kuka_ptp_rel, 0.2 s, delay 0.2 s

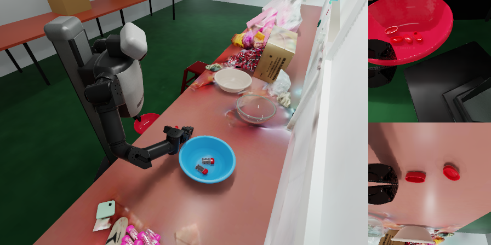R joints -21 -30 52 -88 65 -25 19, 394 63 19, 32 77 -56, 21 52 83, 0. L joints 77 25 -5 -110 -90 2 4, -45 234 -76, 46 -24 -86, -77 38 -52, 7. Camera 386 -888 1030, -4 71 -70, 100 5 0

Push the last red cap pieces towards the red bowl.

R: PTP_REL {A1 4.06, A2 0.36, A3 1.25, A4 -4.79, A5 2.61, A6 3.85, A7 1.74}
L: PTP_REL {A1 -0.01, A2 0.66, A3 0.80, A4 0.00, A5 0.89, A6 -0.54, A7 -0.02}
L: GRIP(0.0)
